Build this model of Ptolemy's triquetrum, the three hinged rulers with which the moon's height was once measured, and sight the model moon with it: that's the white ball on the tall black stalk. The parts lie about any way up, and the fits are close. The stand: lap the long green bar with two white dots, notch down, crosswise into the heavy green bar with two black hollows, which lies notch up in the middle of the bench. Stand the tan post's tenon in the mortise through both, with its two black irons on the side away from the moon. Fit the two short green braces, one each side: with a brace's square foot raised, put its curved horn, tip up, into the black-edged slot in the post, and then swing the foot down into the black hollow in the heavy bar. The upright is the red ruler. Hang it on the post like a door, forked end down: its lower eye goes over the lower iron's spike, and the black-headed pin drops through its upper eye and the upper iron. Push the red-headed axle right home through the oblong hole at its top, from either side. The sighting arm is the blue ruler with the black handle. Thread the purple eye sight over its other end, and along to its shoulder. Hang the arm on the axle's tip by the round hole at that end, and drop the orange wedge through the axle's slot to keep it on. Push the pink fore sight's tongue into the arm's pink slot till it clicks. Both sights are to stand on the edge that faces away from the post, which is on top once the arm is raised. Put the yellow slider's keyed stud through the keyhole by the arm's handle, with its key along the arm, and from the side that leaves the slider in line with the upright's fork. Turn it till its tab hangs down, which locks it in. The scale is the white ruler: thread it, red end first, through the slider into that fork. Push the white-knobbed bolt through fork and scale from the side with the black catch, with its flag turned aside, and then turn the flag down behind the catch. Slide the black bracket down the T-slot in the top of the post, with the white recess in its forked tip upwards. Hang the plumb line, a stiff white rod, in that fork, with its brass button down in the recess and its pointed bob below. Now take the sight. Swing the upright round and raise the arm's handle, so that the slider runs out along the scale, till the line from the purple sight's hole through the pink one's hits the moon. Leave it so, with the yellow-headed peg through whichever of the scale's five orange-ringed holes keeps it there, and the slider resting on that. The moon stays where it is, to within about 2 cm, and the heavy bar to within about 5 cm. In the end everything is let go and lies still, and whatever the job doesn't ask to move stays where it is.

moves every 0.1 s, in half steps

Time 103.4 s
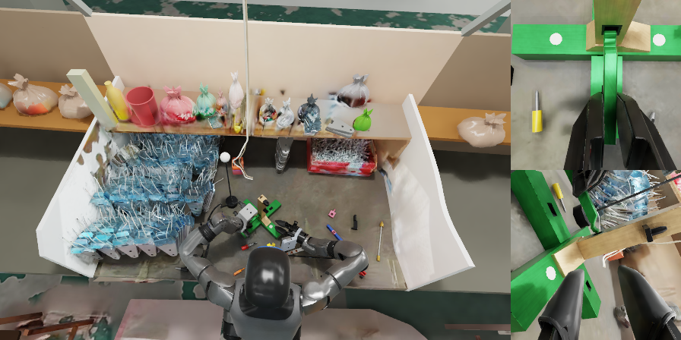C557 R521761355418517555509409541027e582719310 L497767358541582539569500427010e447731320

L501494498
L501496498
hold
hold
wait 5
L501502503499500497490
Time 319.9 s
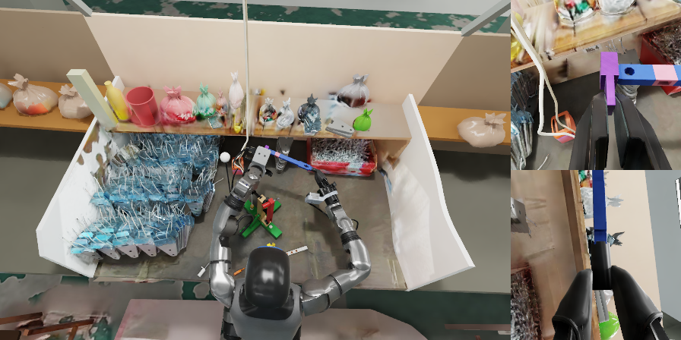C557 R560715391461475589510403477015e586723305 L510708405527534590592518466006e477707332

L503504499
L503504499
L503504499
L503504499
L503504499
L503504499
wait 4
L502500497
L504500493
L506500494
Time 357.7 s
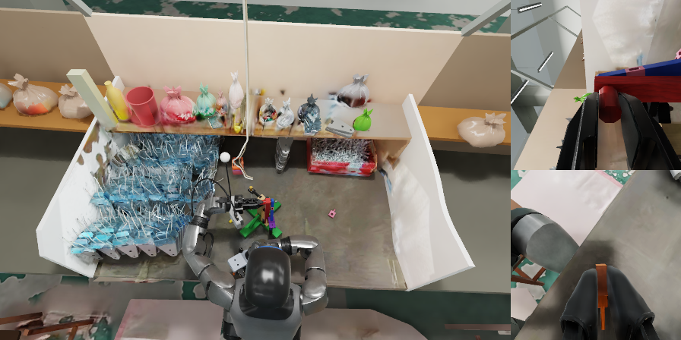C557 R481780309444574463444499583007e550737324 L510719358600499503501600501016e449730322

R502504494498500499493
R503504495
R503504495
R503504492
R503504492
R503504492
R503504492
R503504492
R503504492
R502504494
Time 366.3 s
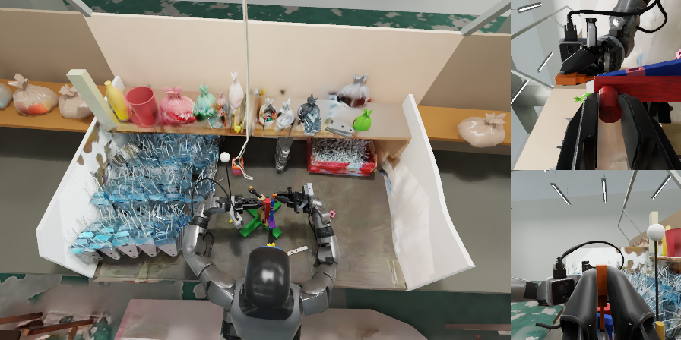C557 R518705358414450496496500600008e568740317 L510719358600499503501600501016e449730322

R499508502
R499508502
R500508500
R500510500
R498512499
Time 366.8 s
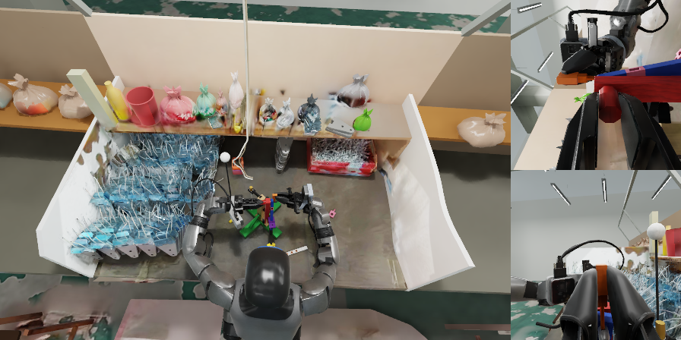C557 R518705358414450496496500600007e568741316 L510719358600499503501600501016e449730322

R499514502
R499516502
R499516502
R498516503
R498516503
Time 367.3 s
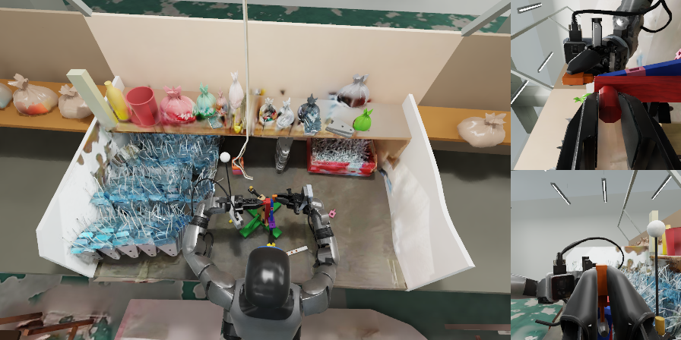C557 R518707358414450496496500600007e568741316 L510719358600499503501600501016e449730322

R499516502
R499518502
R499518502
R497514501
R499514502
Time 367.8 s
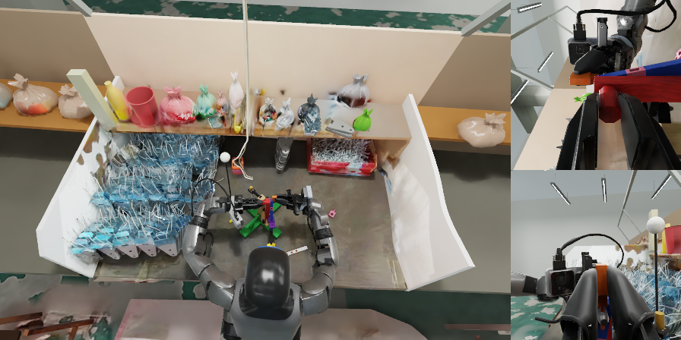C557 R518709358414450497496500600008e568742316 L510719358600499503501600501016e449730322

R499514502
R499512502
R497510501
R499508502
R499508502
R499508502
R497508501
R499508502
R499508502
R499508502
R499508502
R499508502
R499506502
R499506502
R499506502
R500500500500500500493
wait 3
R500500500500500500522
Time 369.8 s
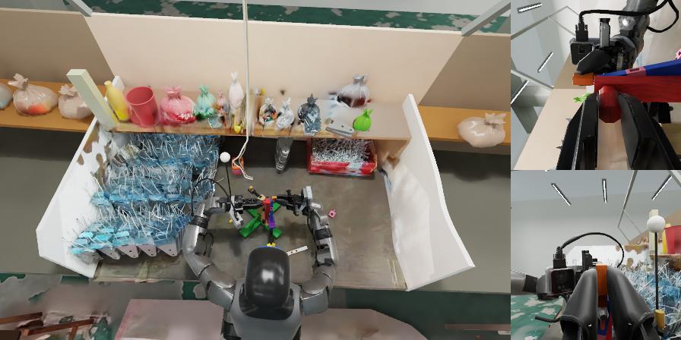C557 R518710358414449496496500600010e567743316 L510719358600499503501600501016e449730322

R500500500500500500522
R500498500500500500516
R501494498
R501494498
R501494498
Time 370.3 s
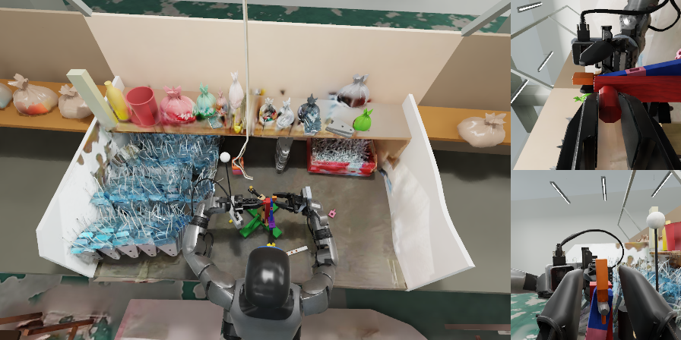C557 R518711358413450497496501600029e567743315 L510719358600499503501600501016e449730322

R501494498
R510500499
R521506502
R545522504502502501500
R565534503503506499500
R571546501506518480507
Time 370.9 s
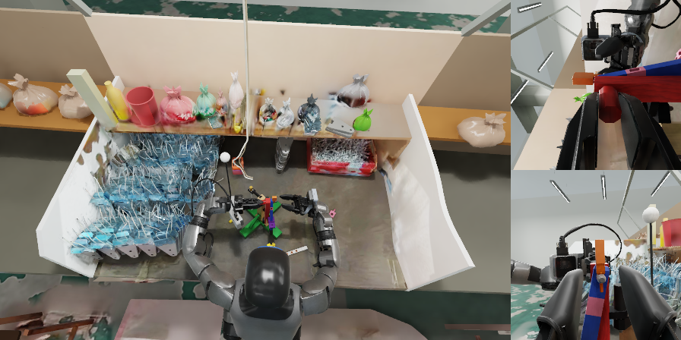C557 R525716358412452498497501600030e570743313 L510719358600499503501600501016e449730322

R565554500511530462507
R547552498519530446500
R534546496527524441500
R529544500529518438500
R529550500527516437500
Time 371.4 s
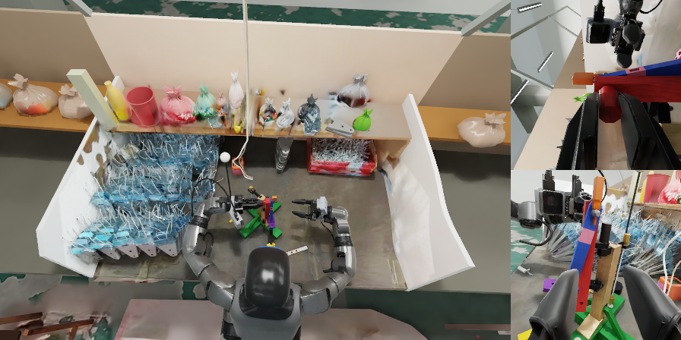C557 R535728358401491512513483598035e580739307 L510719358600499503501600501016e449731321

R531550501527510434500 L501500498500498500490
R532550502528508432500 L501500498500494500490
R537550505528504432500 L503500499500486500490
R540548505528502432500 L504498498500480500490
R543546507528500432500 L507498497502472501490
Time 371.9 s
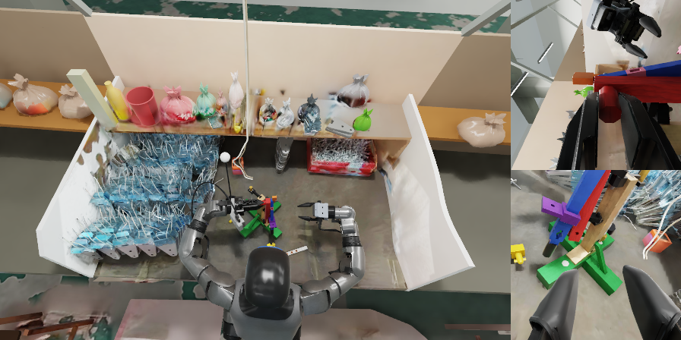C557 R543740358410538519502460592035e584732304 L510719358599498512502600500016e445732318

R548548508526500431500 L508498498502468501490
R549546509526496431500e512464493 L511496498503466499490
R553544511526494431500e512464493 L510496499503464499490
R556544510524492432500 L509496501503462499490
R556546510521492432500 L508496503502462501490
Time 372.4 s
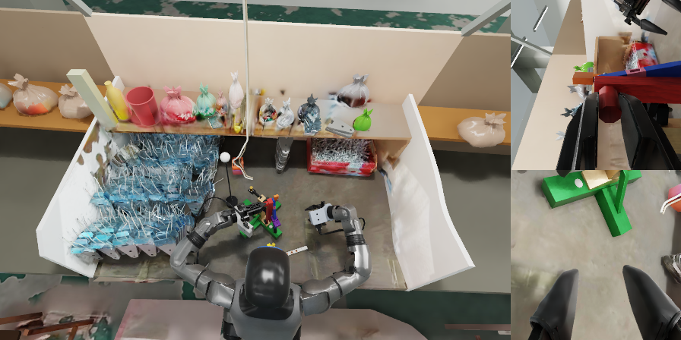C557 R554751360439575525473450583035e586726303 L513719357593499536501600501016e440733311

R559542513521490432500 L505498503502466501490
R561538516522490431500 L503498502502470501490
R564536519520490429500 L502498501501476498490
R567536518520490429500 L501498503501480498490
R567534518519488431500 L501498503501486498490
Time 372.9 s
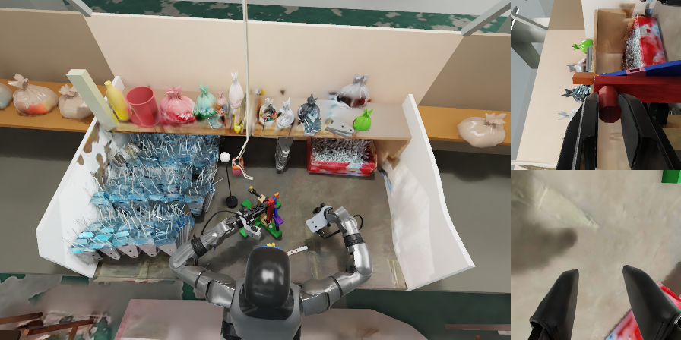C557 R565760362477592532445460573035e587724303 L514719357586499552500600501016e439733310

R569532519517488430500 L501498503503490499490
R564528519515488433500 L499498502503494499490
R562524519516488436500
R553520518515490445500
R548518515512492453500
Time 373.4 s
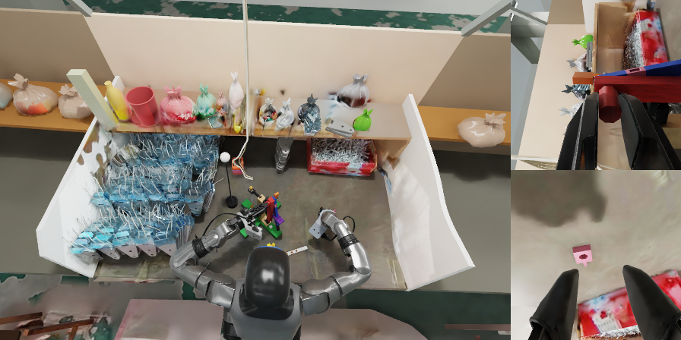C557 R578767365517589542423486563035e586725303 L514719357583499555500600501016e440734310

R539512514510494463500
R534508510510496471500
R526504508507498478500
R517500507505498484500
R513496506506500492500
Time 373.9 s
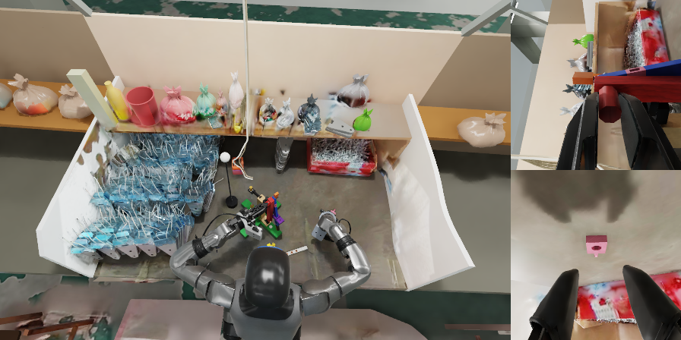C557 R583770367533582547419500558035e586727303 L514719357583499555500600502016e440734310

R509496504
R508496503
R509494504
R509494504
R509494504
R509494504
R508494503
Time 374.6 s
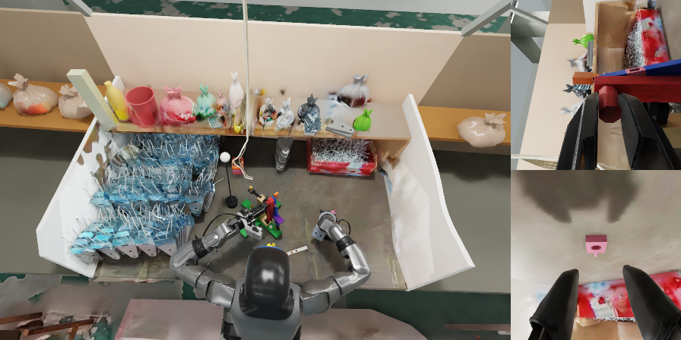C557 R583771367534581548419500558035e586727303 L514719357583499556500600502016e440734310

R508494503
R506494502
R503494502
R507500504
R509506508
R517520518
R521532523
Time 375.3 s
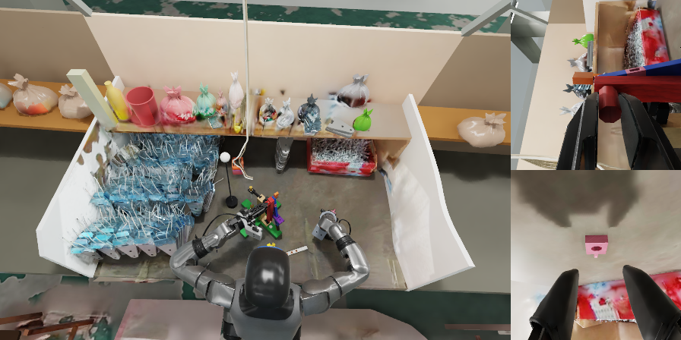C557 R584772368534581548419499558035e586728304 L514719357583499556500600502016e440734310

R526536527
R527536528
R523530523
R521526519
R516516513
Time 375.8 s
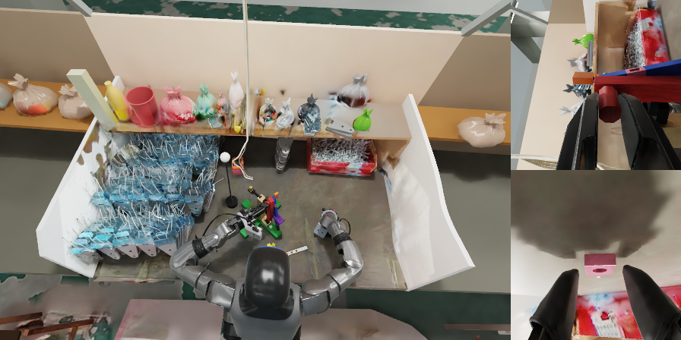C557 R589781374534581548419499559035e582731308 L514719357583499556500600502016e440734310

R512508508
R507502504501502498465
R502498504500500500465
R502496504500500500477
R501498503500500500477
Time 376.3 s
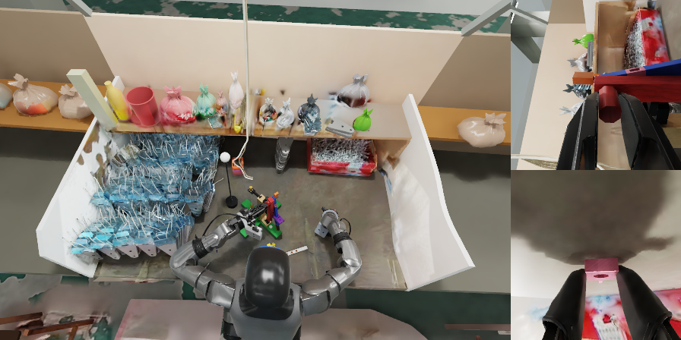C557 R590782374535581548419500559024e581732309 L514719357583499556500600502016e440734310

R501498503503500499477
R499498502
R499498502
hold
R504498501
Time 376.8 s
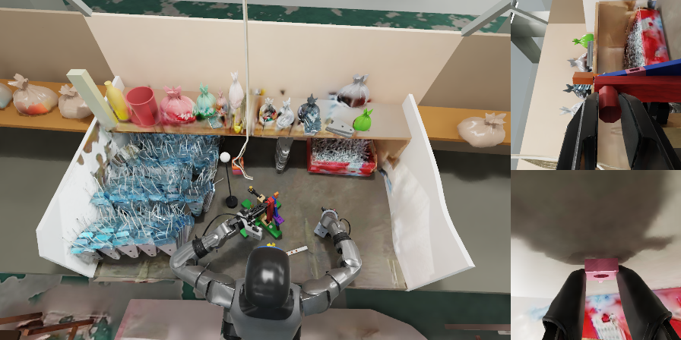C557 R589782374534580548419499559024e582732309 L514719357583499556500600502016e440734310

R504498501
R504498501
R504498501
R504498501
R504486501
R504476501
R495462497499502512490
R486452496500502522490
R473454487501502542490
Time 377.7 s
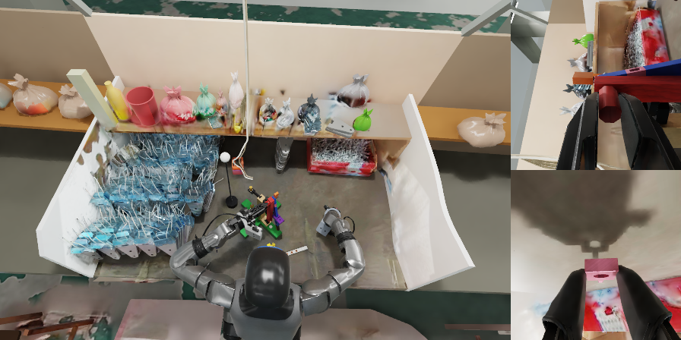C557 R590776373530583548420494560024e583729307 L514719357583499556500600502016e440734310

R461460479502502559490
R451460472503504572490
R442456469504504577490
R434450469505504580490
R432444469505502580490
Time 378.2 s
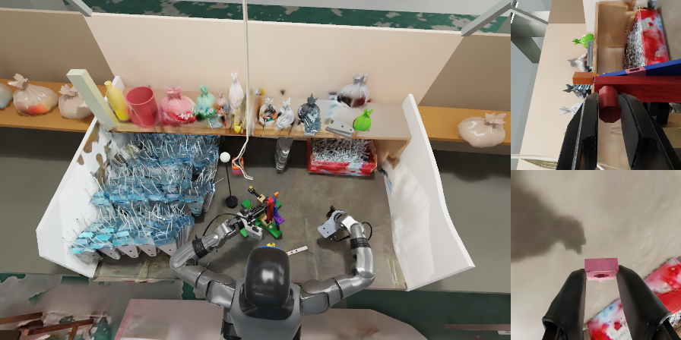C557 R582769366494588547433461564024e588724300 L514719357583499556500600502016e440734310

R431438471505502580490
R432436469506504581490
R432434469508506579490
R431430471508506579490
R428426474508504579490e507504464
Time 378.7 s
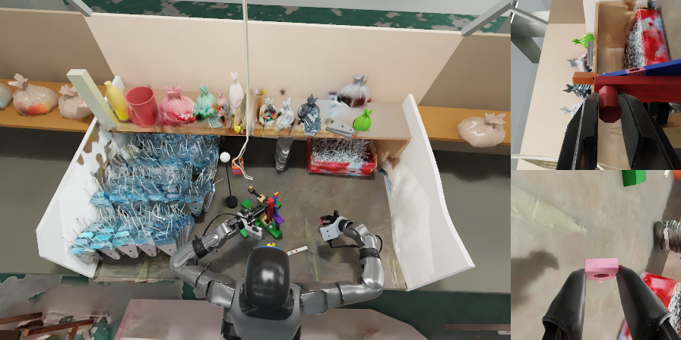C557 R568759357447569549472431566024e591722290 L514719357583499556500600502016e440734310

R432426476508504582490e506508466
R434420480511506582490
R436416481510506579490
R438422481509506578490
R440424482508506579490
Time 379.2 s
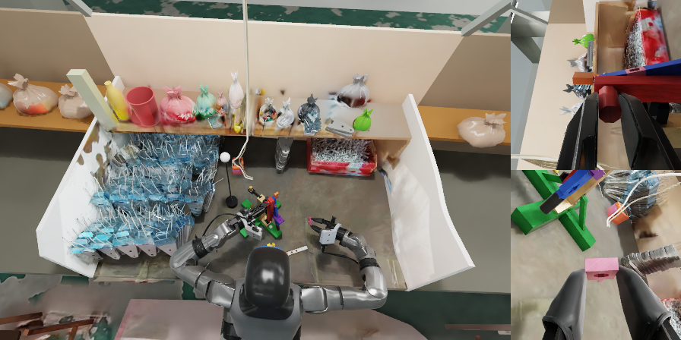C557 R554746351421528554518426565024e592724284 L514719357583499556500600502016e440734310

R442428483506506578490
R442430486506506578490
R444434487504506577490e494558484
R446438488504506577490e487574487
R449442493504506574490
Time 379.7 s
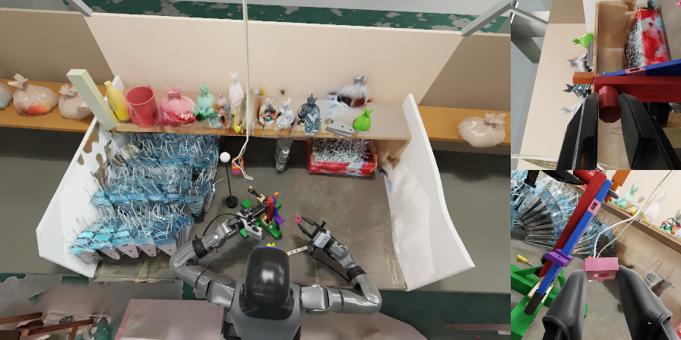C557 R542735348420483558556445562024e591733281 L514719357583499556500600502016e440734310

R451444494503506572490
R451458494501504568490
R453466495500502562490
R458474498501502553490
R462478499499500545490
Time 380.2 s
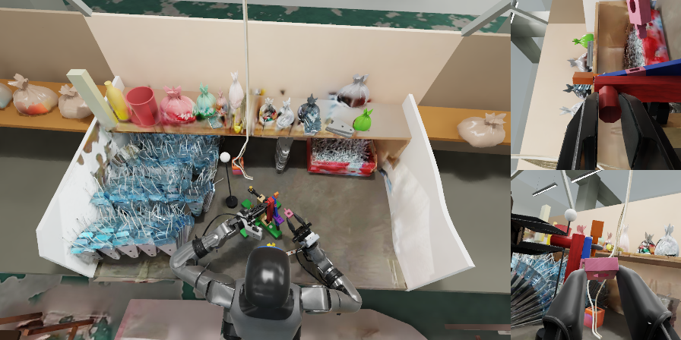C557 R532724349445442560581482556024e582751284 L514719357583499556500600502016e440734310

R471486497498500535490
R474488495498498528490e455540504
R482492495500498522490e464530500
R486492496500498514490
R492496494500500507490
